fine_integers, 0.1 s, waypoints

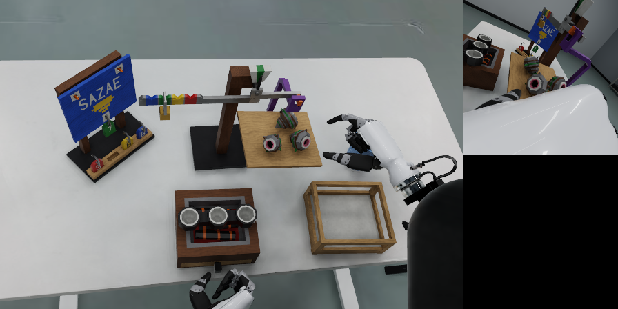R 472 -122 134, 24 96 -17, 87 -13 47, 56, tips -45 112 187, -44 185 202, -49 123 148, -68 130 137, -88 137 128. L 242 96 -1, 80 3 -60, -1 -100 -6, 39, tips 36 108 189, 38 182 200, 43 125 148, 65 130 140, 85 134 133. Camera 21 201 850, 50 -15 -86, -7 -99 13
47153,-12162,13448,-12678,-16335,-15954,5645,-4481,11244,18735,-4352,18536,20206,-4918,12336,14844,-6816,12978,13747,-8754,13676,12805,24245,9612,-107,-27593,503,-13855,3863,3601,10819,18924,3847,18212,20042,4334,12509,14780,6453,13002,14028,8546,13416,13295

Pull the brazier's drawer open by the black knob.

47173,-12083,13357,-12608,-16266,-15840,5944,-4482,11384,18694,-4396,18396,20227,-4918,12336,14844,-6816,12977,13747,-8754,13676,12805,24282,9656,-781,-28579,-382,-12779,3822,3603,10845,18924,3850,18184,20044,4330,12509,14772,6452,13002,14028,8546,13416,13294
